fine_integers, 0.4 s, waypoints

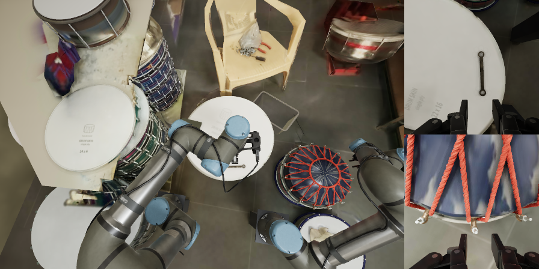R 448 -796 295, 2 16 -99, 89 44 8, 34. L 306 -28 705, -4 -6 -100, -99 -15 5, 34. Camera 108 15 1541, 30 13 -94, 17 -98 -8
44783,-79567,29525,-16137,-26069,-2176,3380,30636,-2754,70467,23247,-20016,210,3377

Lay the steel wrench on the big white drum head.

44783,-79571,29529,-16136,-26062,-2176,3351,29138,-2804,56432,23418,-19745,117,3428
